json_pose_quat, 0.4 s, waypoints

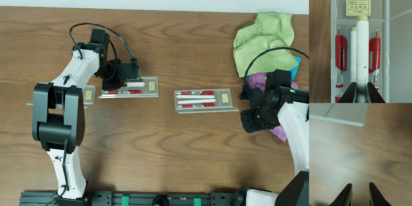R 243 -274 113, 1 6 -100, 23 -97 -6, 16. L 404 136 55, 3 -43 -90, -100 -3 -2, 11. Camera 37 40 930, 32 -2 -95, 1 -100 2
{"right": {"position": [0.243, -0.274, 0.113], "rotation": [0.031, -0.993, -0.115, -0.008], "gripper": 0.016}, "left": {"position": [0.404, 0.136, 0.055], "rotation": [0.146, 0.697, -0.682, 0.166], "gripper": 0.011}}

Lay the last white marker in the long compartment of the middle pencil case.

{"right": {"rotation": [0.032, -0.993, -0.115, -0.008]}, "left": {"position": [0.406, 0.138, 0.033], "rotation": [0.151, 0.696, -0.685, 0.155], "gripper": 0.000}}
